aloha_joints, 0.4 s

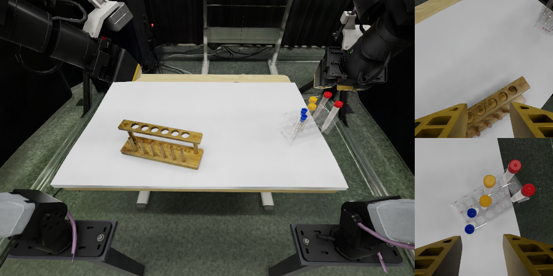R joints 10 67 68 -61 11 16, 280 -293 217, 52 -10 -85, -16 -99 1, 34. L joints -22 64 69 -52 19 9, 259 150 263, 48 -55 -68, -66 -74 13, 35. Camera -104 -18 466, 66 2 -75, 2 -100 -1
[-0.379, 1.112, 1.199, -0.899, 0.335, 0.154, 0.37, 0.177, 1.171, 1.194, -1.069, 0.189, 0.282, 0.36]

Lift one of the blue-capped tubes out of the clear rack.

[-0.514, 1.154, 1.107, -0.612, 0.434, 0.177, 0.36, 0.302, 1.145, 1.056, -0.923, 0.343, 0.489, 0.36]
